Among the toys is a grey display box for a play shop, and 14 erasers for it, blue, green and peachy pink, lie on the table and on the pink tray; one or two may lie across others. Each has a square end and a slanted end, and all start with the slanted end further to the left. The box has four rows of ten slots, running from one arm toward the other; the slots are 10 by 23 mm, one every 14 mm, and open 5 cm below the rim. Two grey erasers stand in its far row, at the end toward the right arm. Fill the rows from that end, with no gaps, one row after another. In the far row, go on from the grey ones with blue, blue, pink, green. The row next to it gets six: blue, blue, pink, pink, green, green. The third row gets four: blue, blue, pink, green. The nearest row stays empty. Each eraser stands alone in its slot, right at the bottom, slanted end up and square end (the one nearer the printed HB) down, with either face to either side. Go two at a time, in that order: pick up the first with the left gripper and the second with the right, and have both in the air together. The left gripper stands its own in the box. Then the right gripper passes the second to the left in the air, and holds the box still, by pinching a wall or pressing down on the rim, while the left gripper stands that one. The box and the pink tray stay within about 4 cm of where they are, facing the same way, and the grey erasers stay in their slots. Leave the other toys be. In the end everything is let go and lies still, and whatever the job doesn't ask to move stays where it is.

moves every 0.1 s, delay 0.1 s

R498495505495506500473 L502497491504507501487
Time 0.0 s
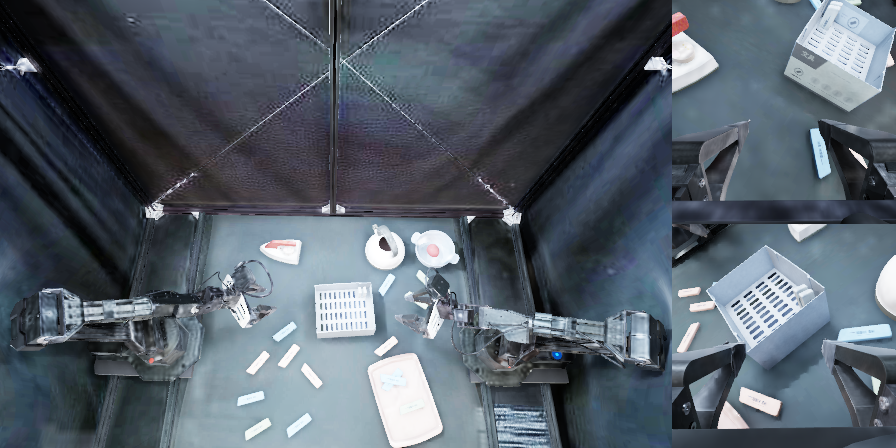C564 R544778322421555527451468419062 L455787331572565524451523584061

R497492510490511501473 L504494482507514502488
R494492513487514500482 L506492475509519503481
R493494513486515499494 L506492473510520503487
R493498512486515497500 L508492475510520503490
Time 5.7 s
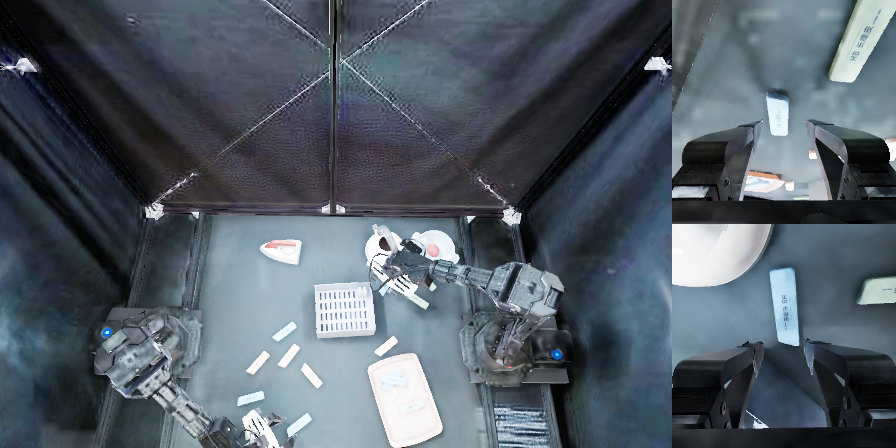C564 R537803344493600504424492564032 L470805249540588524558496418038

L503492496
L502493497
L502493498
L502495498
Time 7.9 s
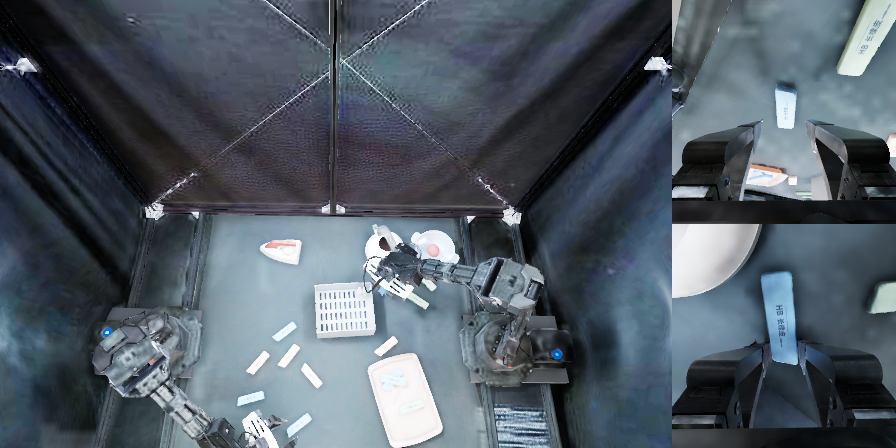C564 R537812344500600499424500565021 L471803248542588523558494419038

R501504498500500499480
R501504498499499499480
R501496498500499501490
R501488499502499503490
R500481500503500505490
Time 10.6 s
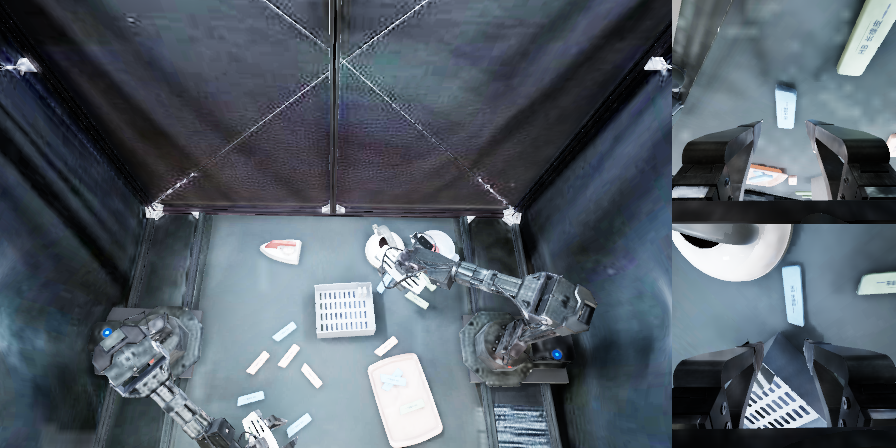C564 R539789346481597512429478567034 L471803248542588523558494419038

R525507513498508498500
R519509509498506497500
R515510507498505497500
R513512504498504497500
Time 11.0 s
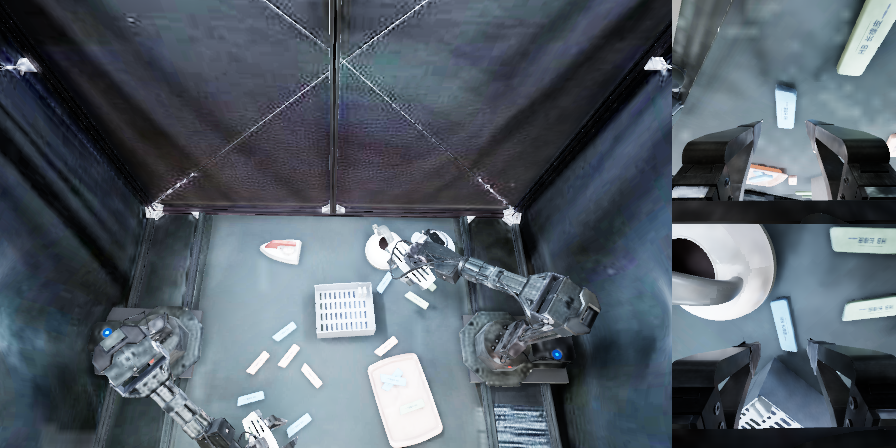C564 R546791351484598512434480573037 L471803248542588523558494419038

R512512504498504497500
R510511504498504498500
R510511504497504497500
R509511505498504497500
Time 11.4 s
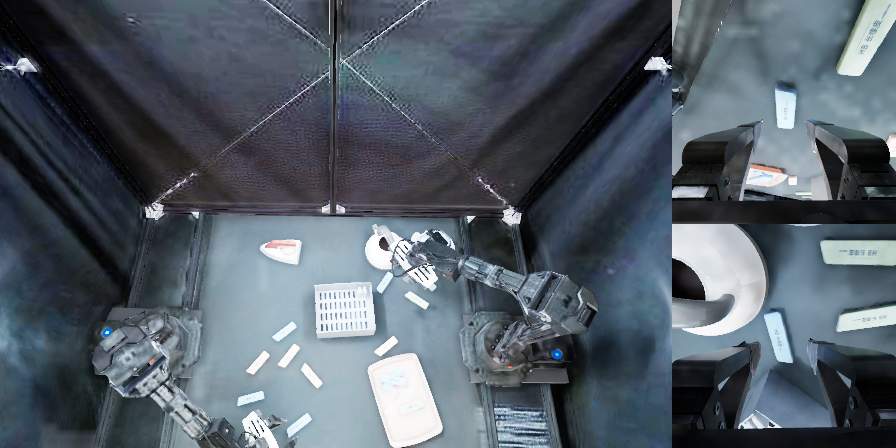C564 R549793352486598511436483575037 L471803248542588523558494419038

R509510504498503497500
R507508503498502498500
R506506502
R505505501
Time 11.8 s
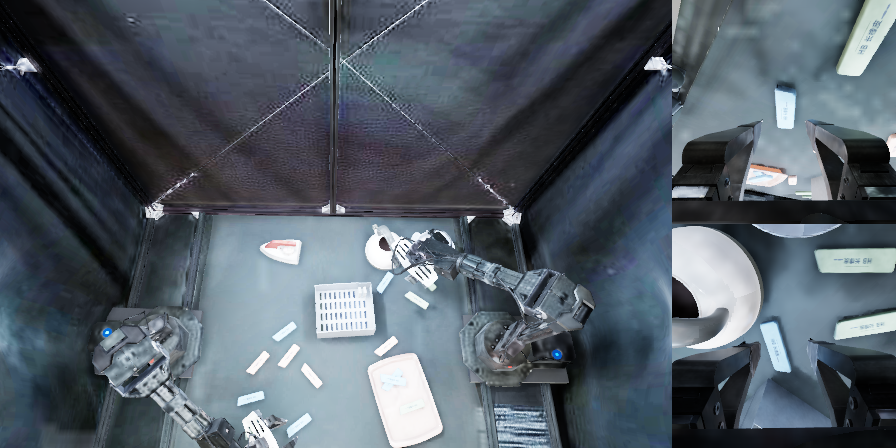C564 R550795353489599510437485576037 L471803248542588523558494419038

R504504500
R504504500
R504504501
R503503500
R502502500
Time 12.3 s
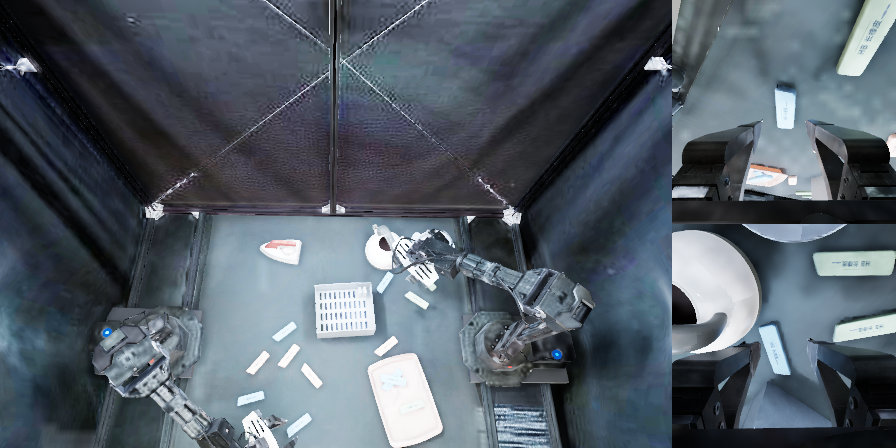C564 R551796353489599509438486577037 L471803248542588523558494419038

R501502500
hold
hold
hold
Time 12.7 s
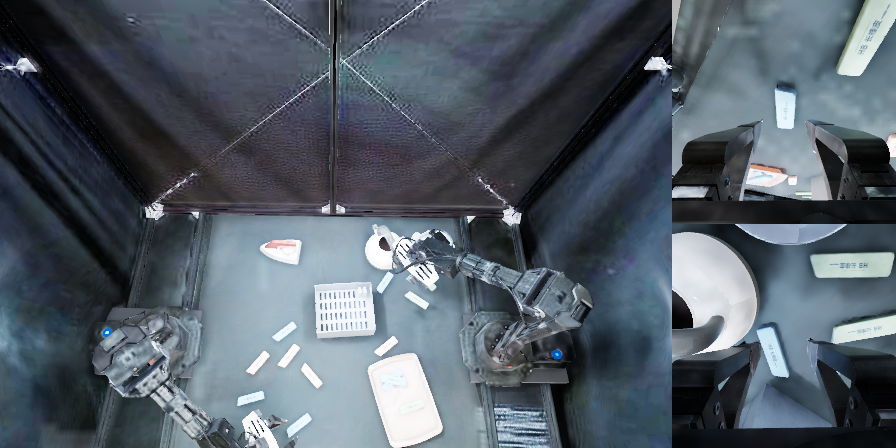C564 R551796353490599509438487577037 L471803248542588523558494419038

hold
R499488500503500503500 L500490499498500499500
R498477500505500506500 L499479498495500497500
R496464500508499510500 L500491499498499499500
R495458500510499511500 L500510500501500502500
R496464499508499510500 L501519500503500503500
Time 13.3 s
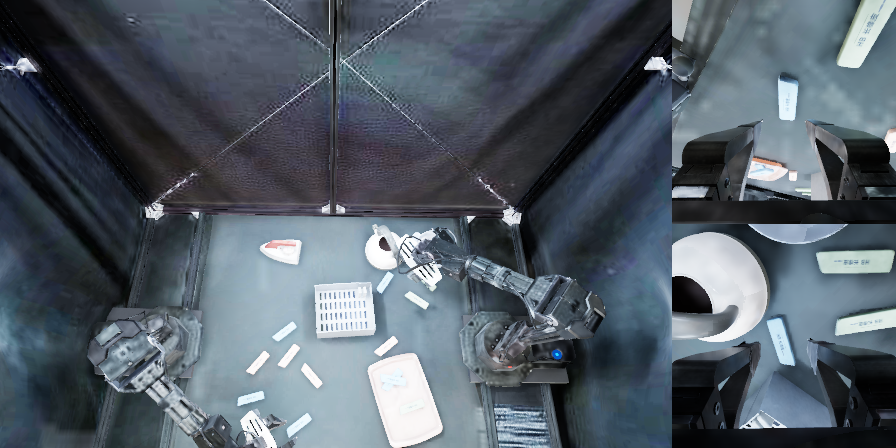C564 R551788353483597514439478576037 L471800248543588522558491419038

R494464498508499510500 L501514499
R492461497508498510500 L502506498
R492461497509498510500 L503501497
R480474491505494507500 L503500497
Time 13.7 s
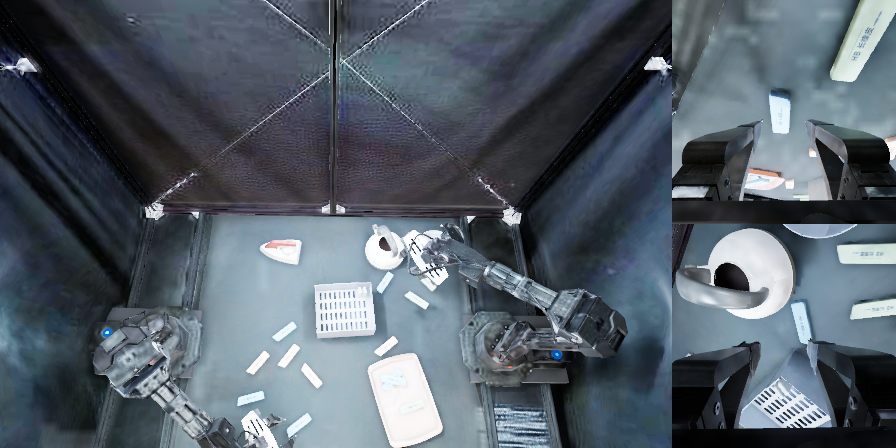C564 R550776353472593523442464573037 L470804249540588524558495419038

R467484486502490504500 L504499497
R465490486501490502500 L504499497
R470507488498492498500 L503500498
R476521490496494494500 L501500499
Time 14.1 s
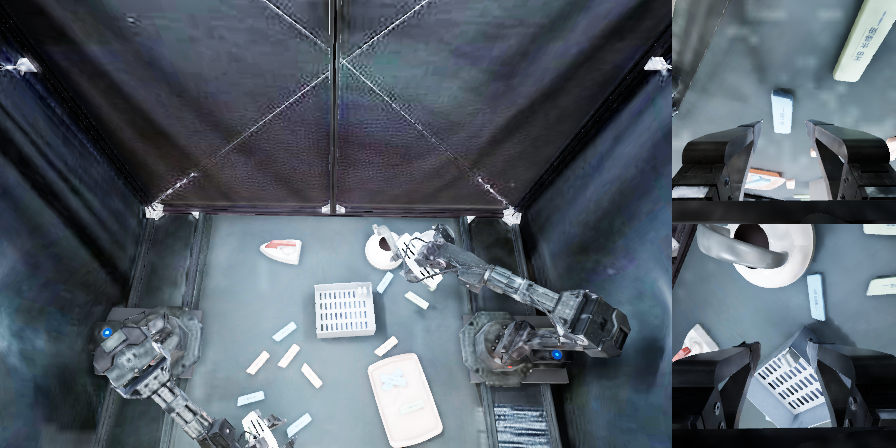C564 R542772348466592522437461566037 L470804248541588524558495419038

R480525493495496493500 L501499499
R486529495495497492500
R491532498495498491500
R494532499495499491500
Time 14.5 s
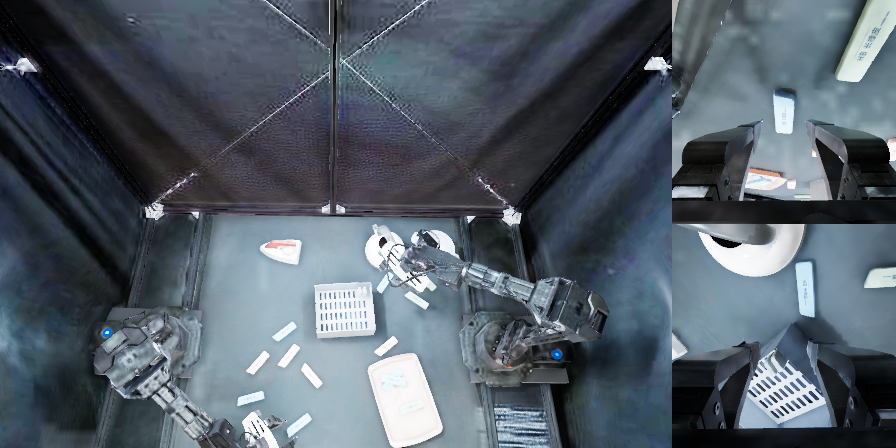C564 R537784346475596514430472566037 L471804248541588524558495419038

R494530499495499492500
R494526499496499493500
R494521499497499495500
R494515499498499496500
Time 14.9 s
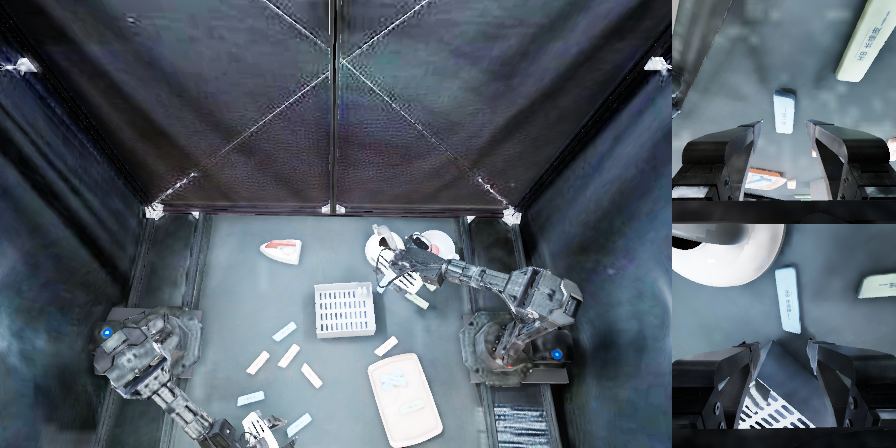C564 R537796346486599507427485567038 L471804248541588524558495419038

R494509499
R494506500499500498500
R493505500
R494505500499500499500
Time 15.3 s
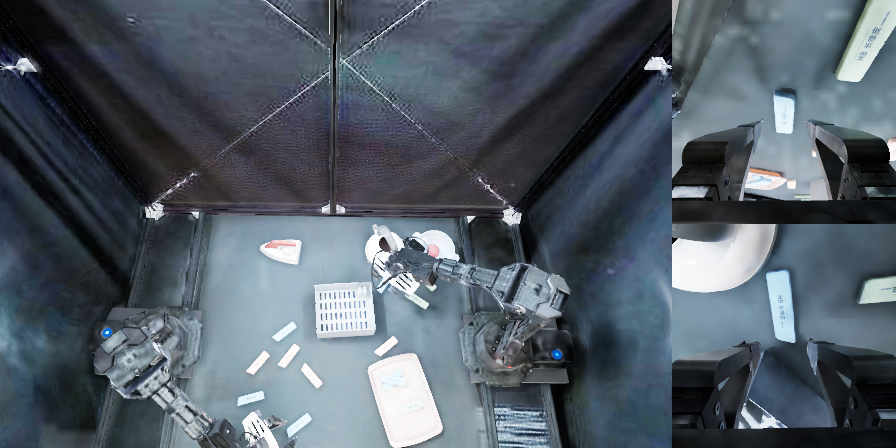C564 R537801346491599505427490567038 L471804248541588524558495419038

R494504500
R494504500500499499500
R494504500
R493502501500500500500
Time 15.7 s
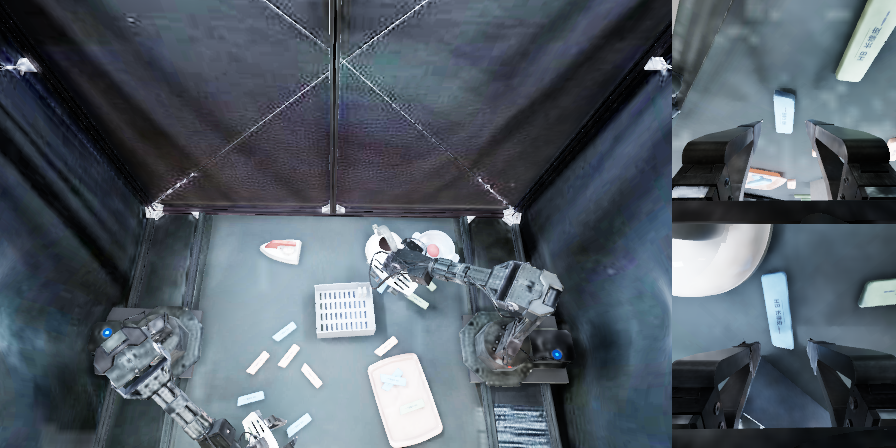C564 R537804345494600503426493567038 L471804248541588524558495419038

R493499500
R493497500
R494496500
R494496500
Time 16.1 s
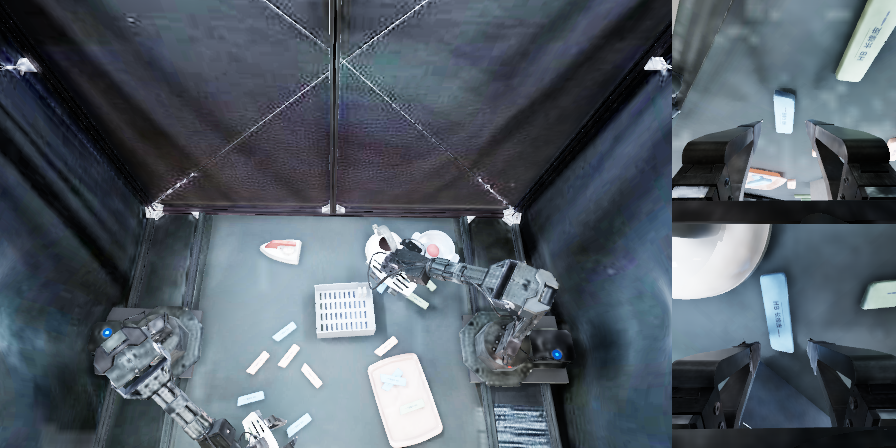C564 R537805346495600503426494567038 L471804248541588524558495419038

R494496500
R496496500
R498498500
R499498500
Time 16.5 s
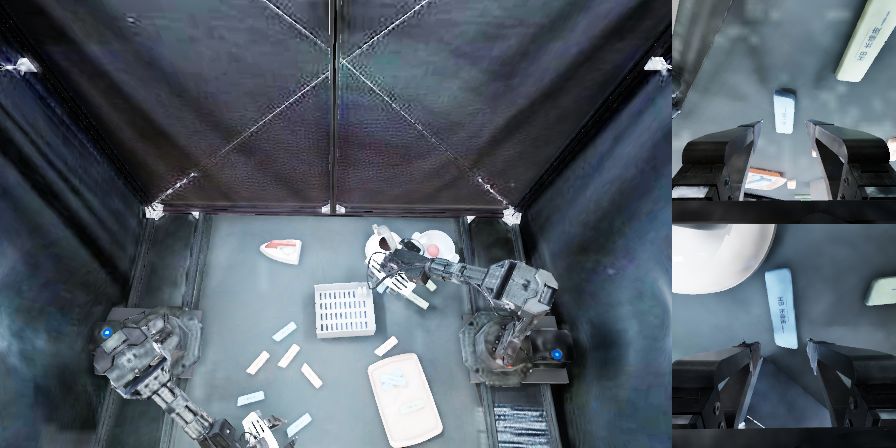C564 R536805346494600503426494567038 L471804248541588524558495419038

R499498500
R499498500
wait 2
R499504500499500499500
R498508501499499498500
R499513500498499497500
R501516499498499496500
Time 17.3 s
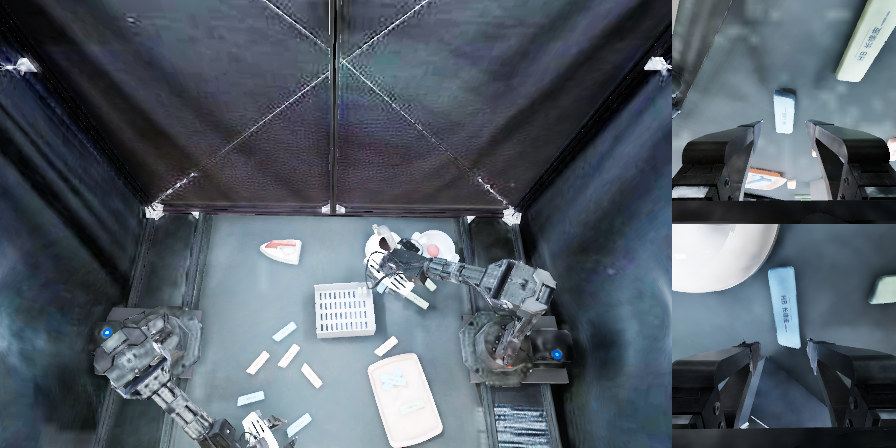C564 R535805346494600503426494567038 L471804248541588524558495419038

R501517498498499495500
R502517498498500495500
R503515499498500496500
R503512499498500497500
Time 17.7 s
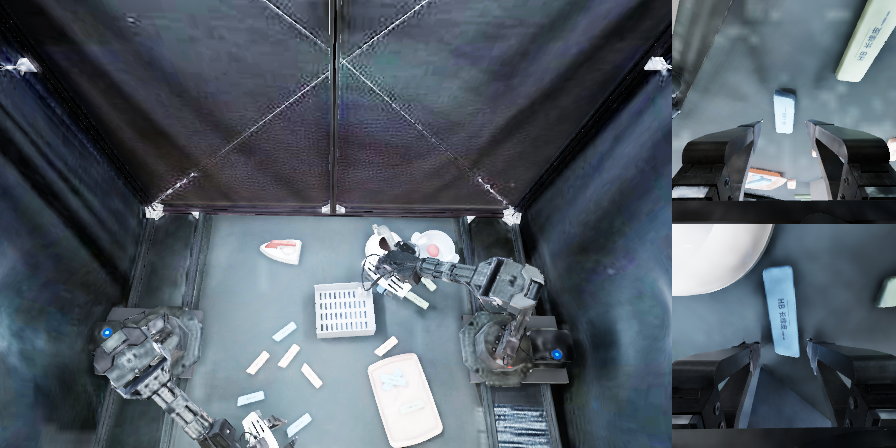C564 R535810345499600500426499567038 L471804248541588524558495419038

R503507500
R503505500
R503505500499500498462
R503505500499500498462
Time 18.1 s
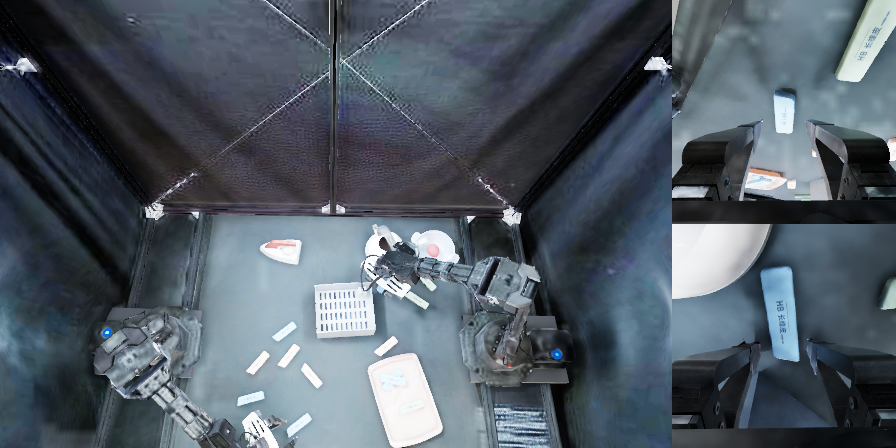C564 R535812345500600499426500567031 L471804248541588524558495419038

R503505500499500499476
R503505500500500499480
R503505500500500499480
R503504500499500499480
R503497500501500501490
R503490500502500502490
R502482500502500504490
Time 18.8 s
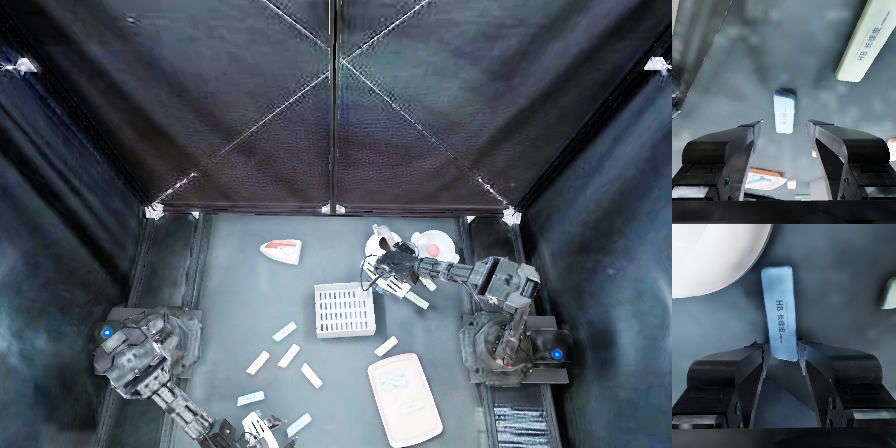C564 R535811345500600500426500567021 L471804248541588524558495419038

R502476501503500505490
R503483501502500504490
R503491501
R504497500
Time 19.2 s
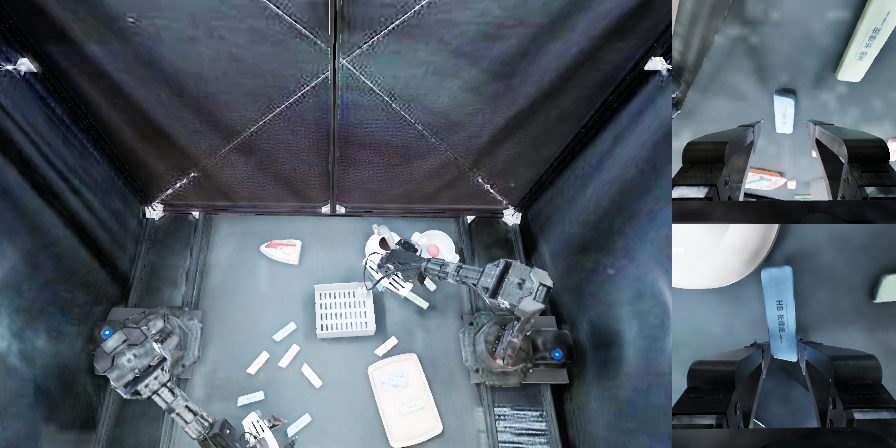C564 R535806345495600502425495566021 L471804248541588524558495419038

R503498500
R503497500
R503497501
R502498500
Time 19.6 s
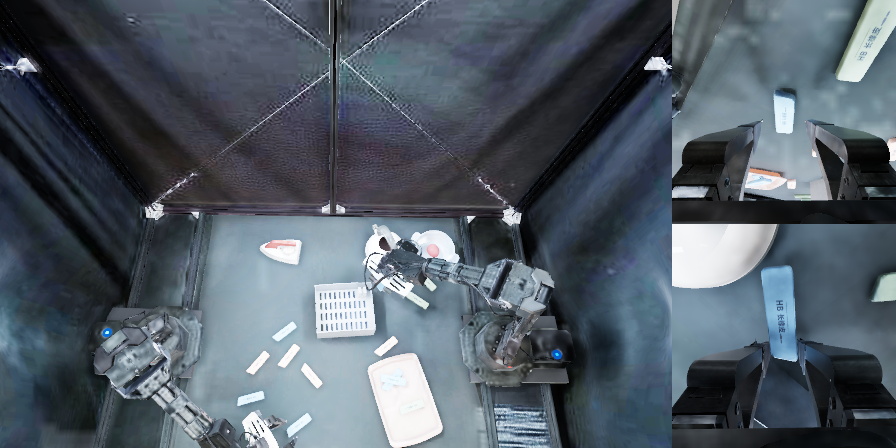C564 R535805345495600502425494566021 L471804248541588524558495419038

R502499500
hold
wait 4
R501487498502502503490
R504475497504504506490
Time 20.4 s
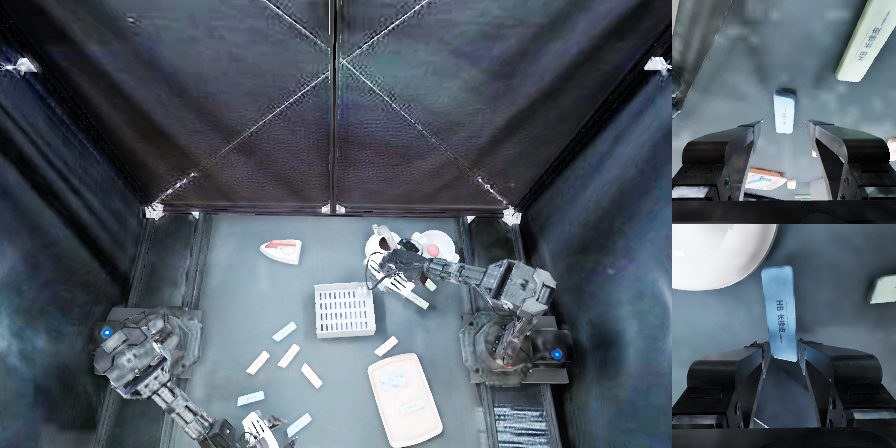C564 R535804345494600503426494567021 L471804248541588524558495419038

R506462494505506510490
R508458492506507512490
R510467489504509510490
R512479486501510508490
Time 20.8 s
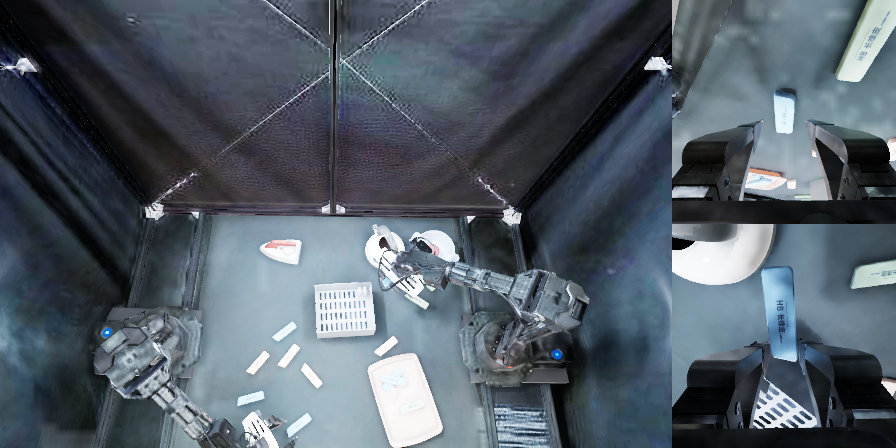C564 R538793344484598509432483571021 L471804248541588524558495419038

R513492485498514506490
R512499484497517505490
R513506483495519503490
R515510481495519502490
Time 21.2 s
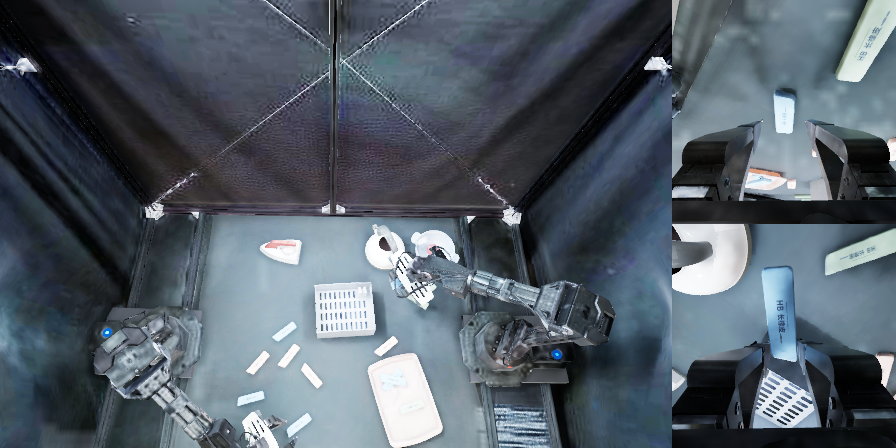C564 R543787339477596513451477584021 L471804248541588524558495419038

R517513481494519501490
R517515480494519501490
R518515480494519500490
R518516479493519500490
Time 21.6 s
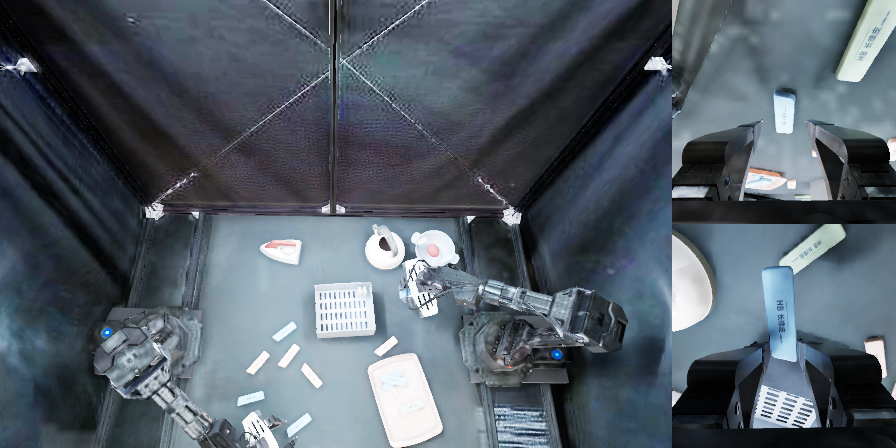C564 R549790333477596512476482595021 L471804248541588524558495419038

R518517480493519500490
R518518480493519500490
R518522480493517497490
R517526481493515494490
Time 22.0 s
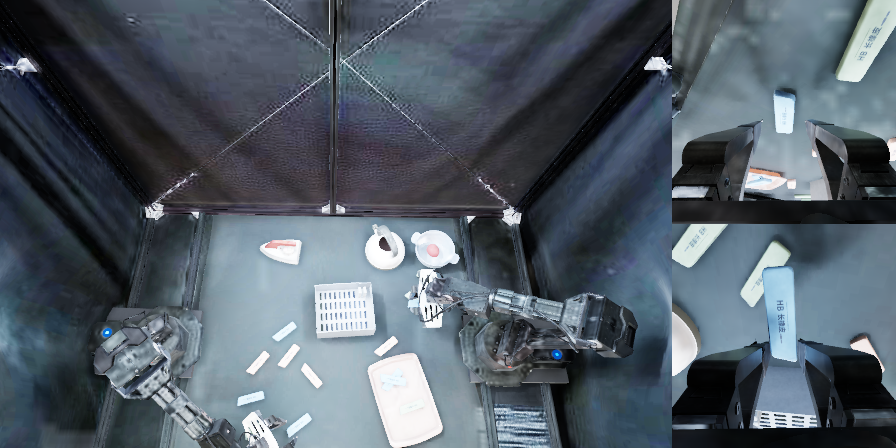C564 R556794327478597511501489599021 L471804248541588524558495419038

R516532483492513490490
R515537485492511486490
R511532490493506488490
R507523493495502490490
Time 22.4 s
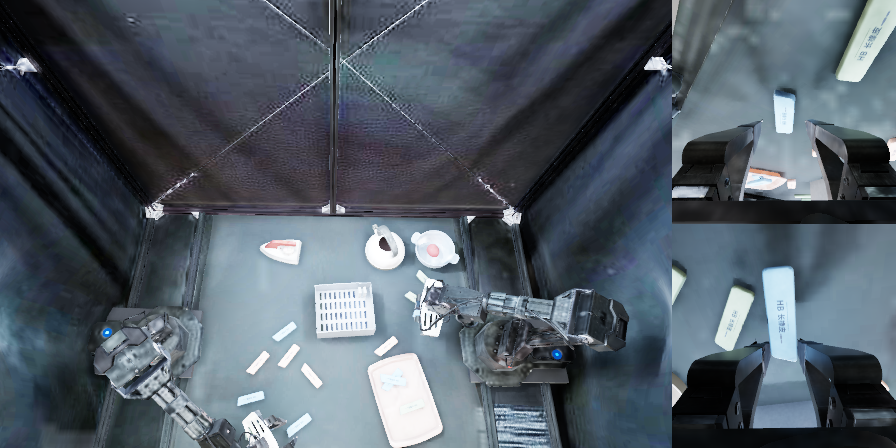C564 R560803323488599505517497598021 L471804248541588524558495419038

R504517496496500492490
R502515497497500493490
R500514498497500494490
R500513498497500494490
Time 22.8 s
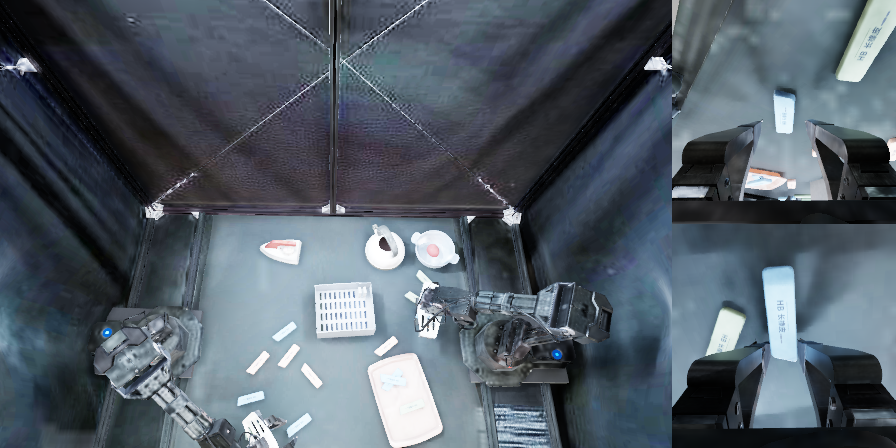C564 R562808322495600502518499598021 L471804248541588524558495419038

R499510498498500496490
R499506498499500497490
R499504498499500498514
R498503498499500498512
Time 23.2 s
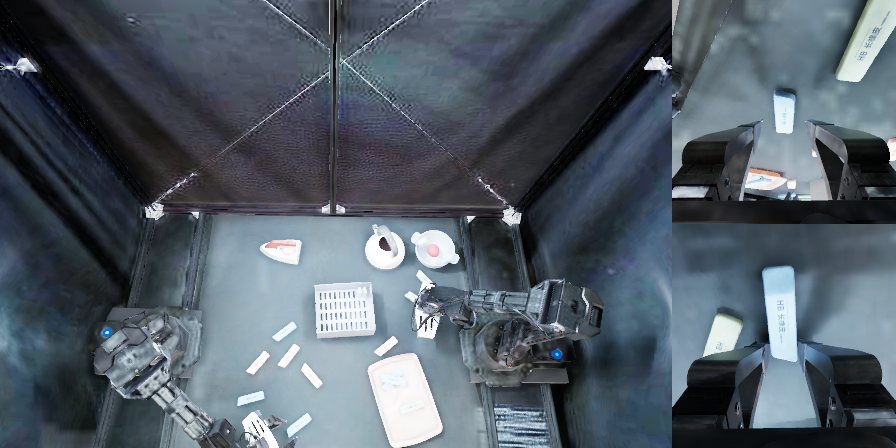C564 R562811321499600500518500598021 L471804248541588524558495419038

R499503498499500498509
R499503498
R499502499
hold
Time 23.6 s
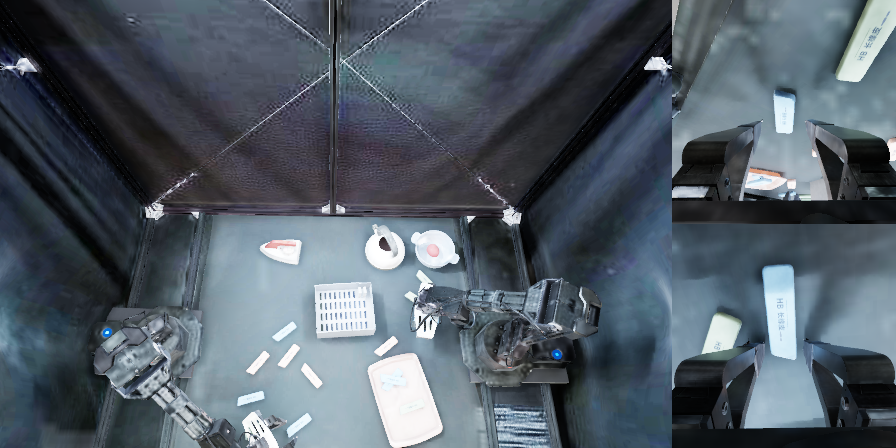C564 R562811321500600500518500598031 L471804248541588524558495419038

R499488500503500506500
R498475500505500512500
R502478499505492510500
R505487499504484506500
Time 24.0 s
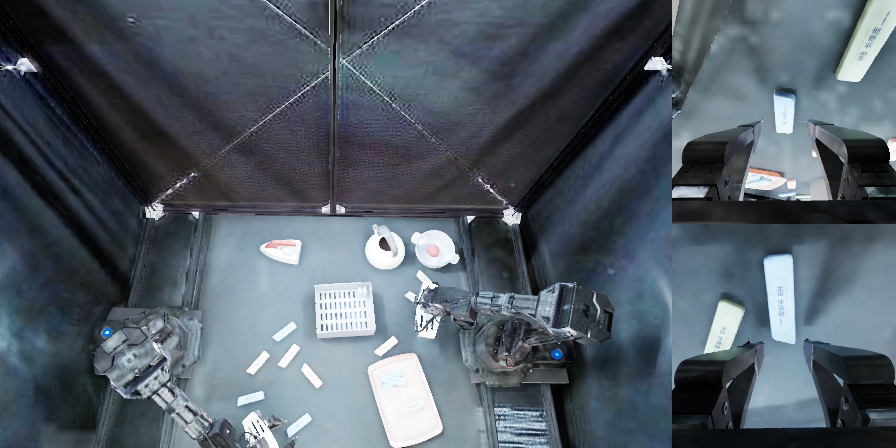C564 R560806322492600503517498599031 L471804248541588524558495419038

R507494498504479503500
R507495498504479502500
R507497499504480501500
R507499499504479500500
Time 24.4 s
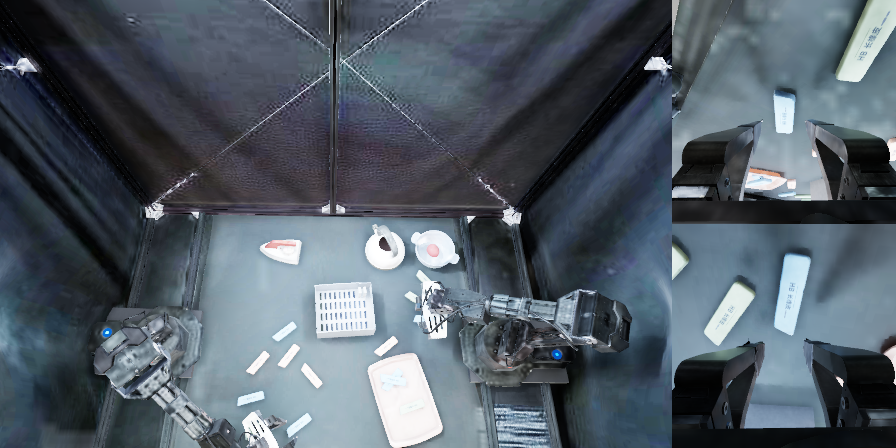C564 R561802321486599506492493599031 L471804248541588524558495419038

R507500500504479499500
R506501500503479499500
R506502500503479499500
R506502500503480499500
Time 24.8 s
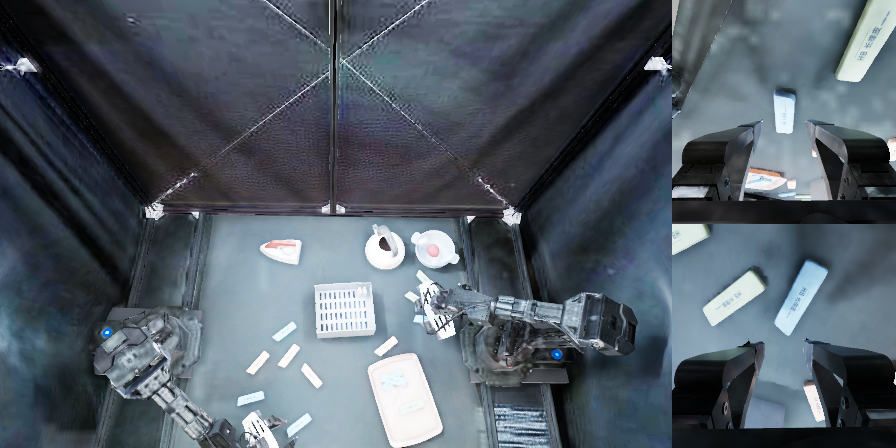C564 R562801321484598507464488593031 L471804248541588524558495419038

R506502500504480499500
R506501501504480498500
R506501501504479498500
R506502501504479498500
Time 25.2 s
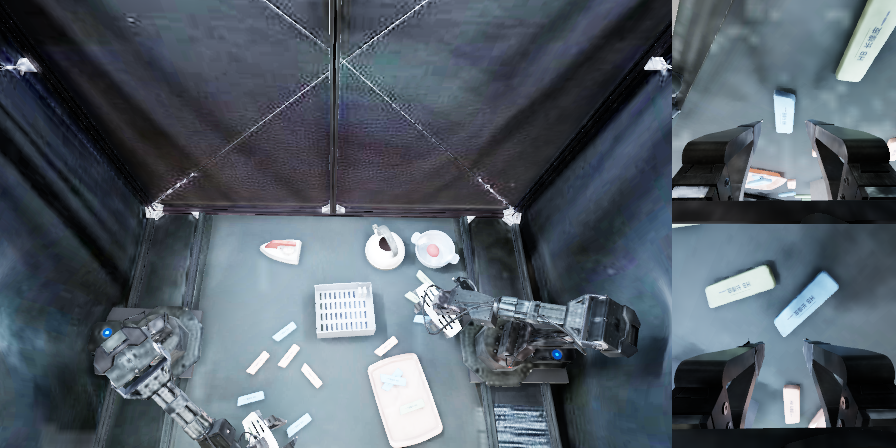C564 R563801321483598507441484579031 L471804248541588524558495419038

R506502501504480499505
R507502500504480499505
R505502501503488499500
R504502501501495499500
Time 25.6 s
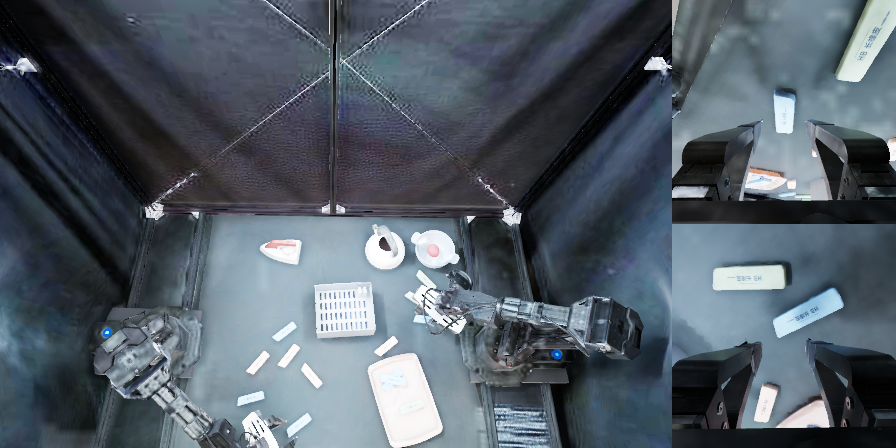C564 R564800321482598507423481561035 L471804248541588524558495419038

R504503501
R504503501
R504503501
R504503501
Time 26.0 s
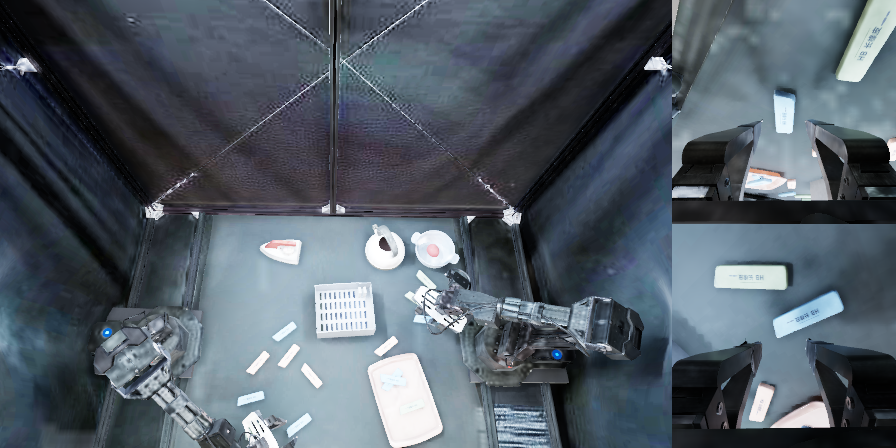C564 R564800321482598507421481558035 L471804248541588524558495419038

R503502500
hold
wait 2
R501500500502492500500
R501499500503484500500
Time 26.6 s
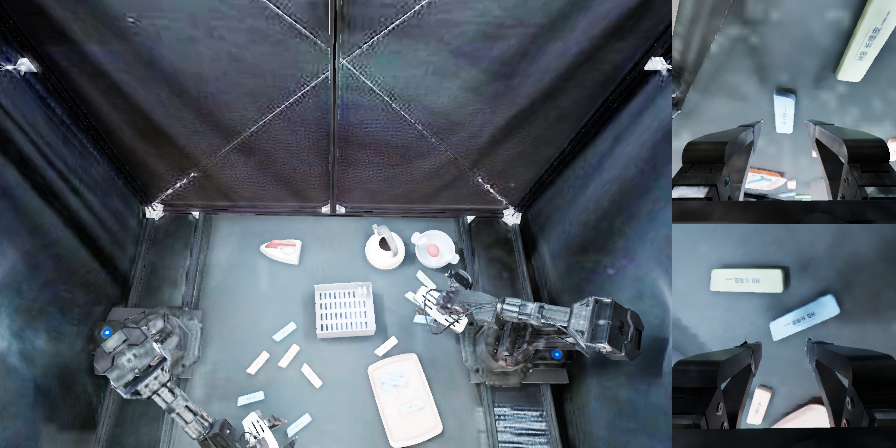C564 R565801321483598507421482558035 L471804248541588524558495419038

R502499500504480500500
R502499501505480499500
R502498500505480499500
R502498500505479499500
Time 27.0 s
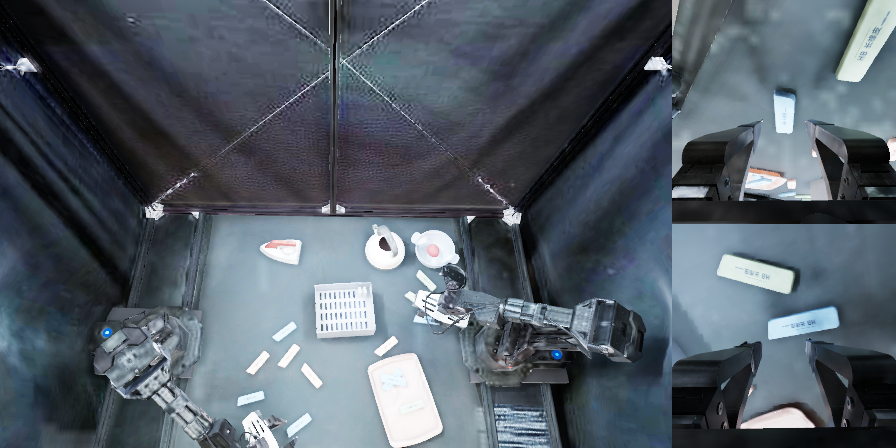C564 R565801321482598508408480535035 L471804248541588524558495419038

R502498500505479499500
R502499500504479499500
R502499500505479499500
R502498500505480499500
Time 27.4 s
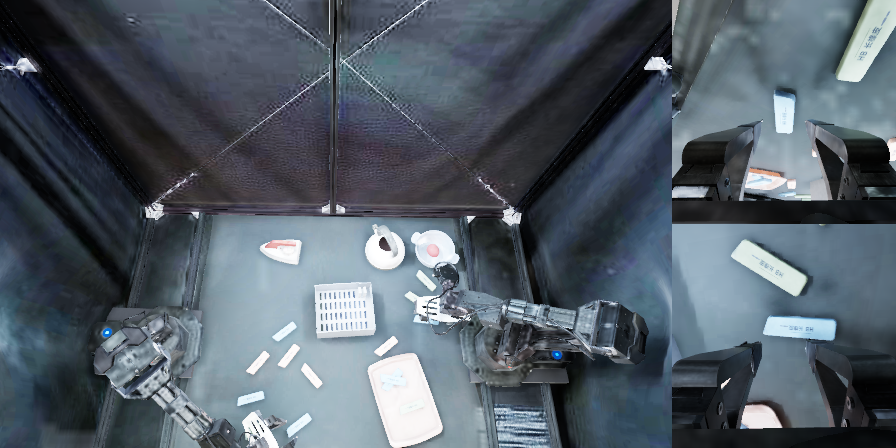C564 R566800321481598509402480507035 L471804248541588524558495419038

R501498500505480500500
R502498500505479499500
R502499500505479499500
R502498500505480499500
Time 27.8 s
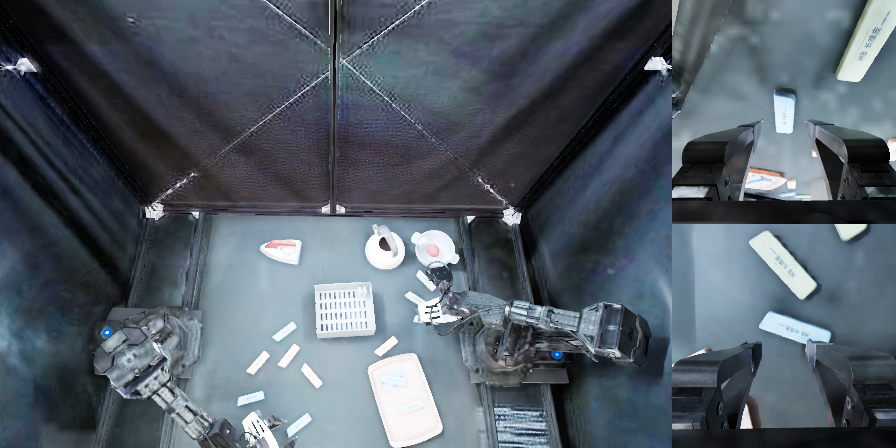C564 R567800321480597509404482479035 L471804248541588524558495419038

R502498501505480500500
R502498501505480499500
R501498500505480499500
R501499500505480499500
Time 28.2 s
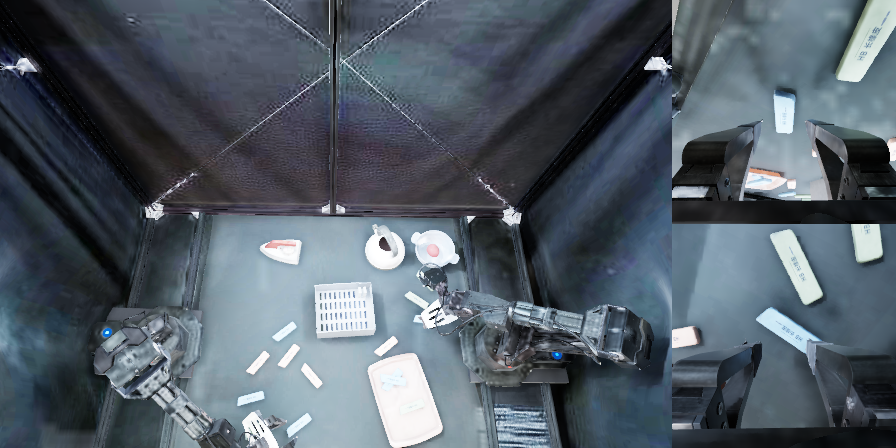C564 R568800321479597510413486453035 L471804248541588524558495419038

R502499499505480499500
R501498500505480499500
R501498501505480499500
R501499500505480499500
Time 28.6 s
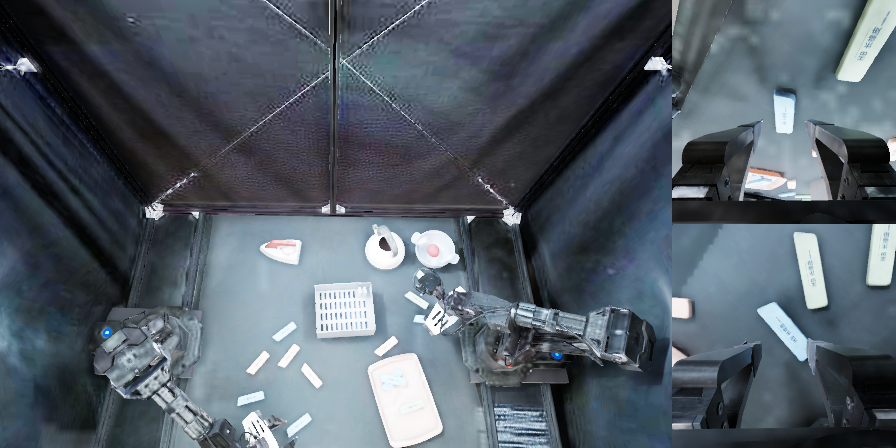C564 R569799321478597511429491431035 L471804248541588524558495419038

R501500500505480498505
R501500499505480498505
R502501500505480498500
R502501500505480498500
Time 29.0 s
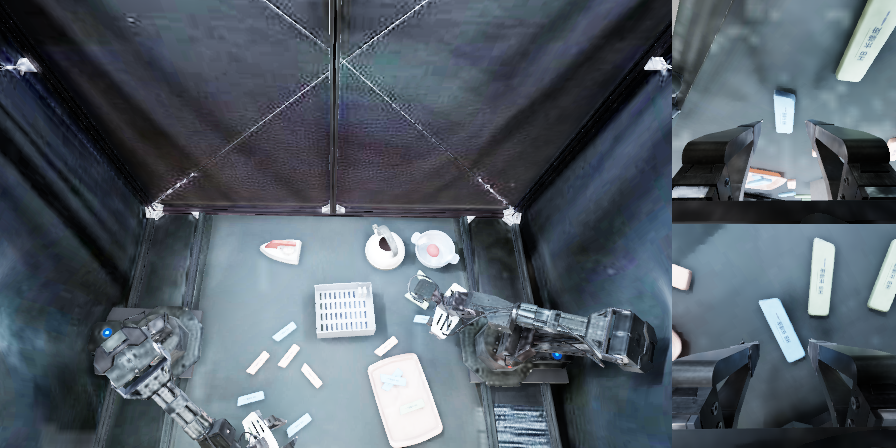C564 R569800321477597511449498414039 L471804248541588524558495419038

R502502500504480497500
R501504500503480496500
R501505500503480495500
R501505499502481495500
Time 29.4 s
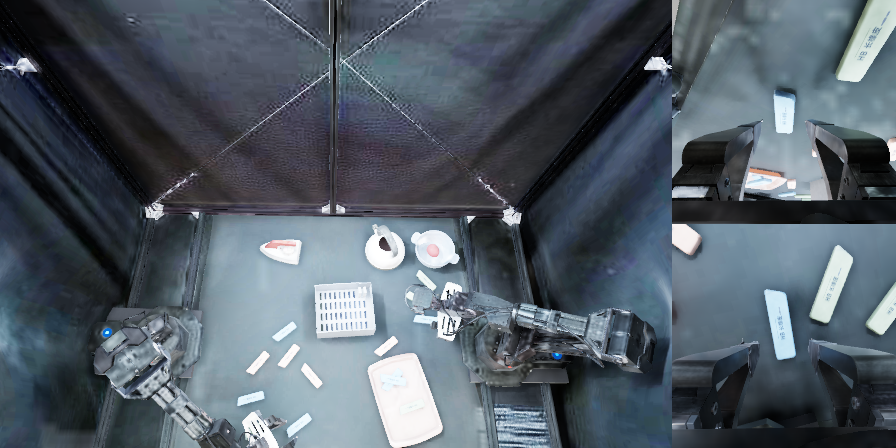C564 R570801321479597510475505403039 L471804248541588524558495419038

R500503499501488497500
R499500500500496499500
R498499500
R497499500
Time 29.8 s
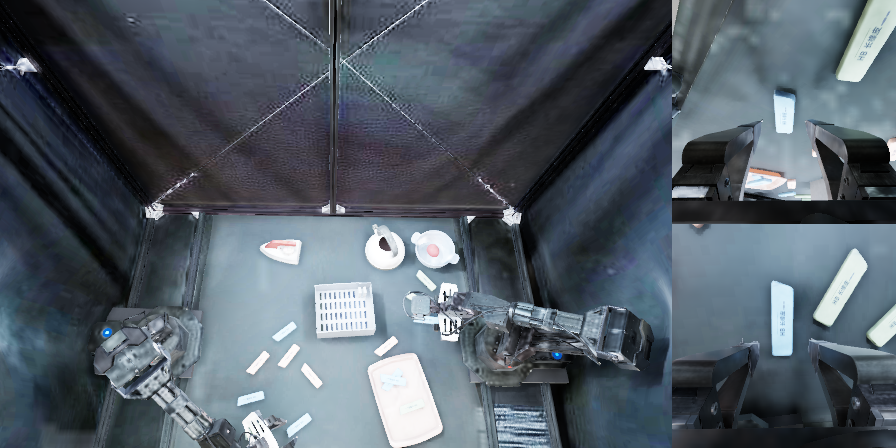C564 R571802320482598509489507401039 L471804248541588524558495419038

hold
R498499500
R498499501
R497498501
